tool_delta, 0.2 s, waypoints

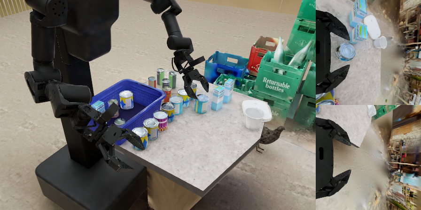R -50 664 620, 79 56 -26, -31 0 -95, 95. L 250 780 1194, 49 72 -49, -70 0 -71, 95. Camera 865, 0 57 82, 100 0 0

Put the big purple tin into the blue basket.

L515517479493499511499
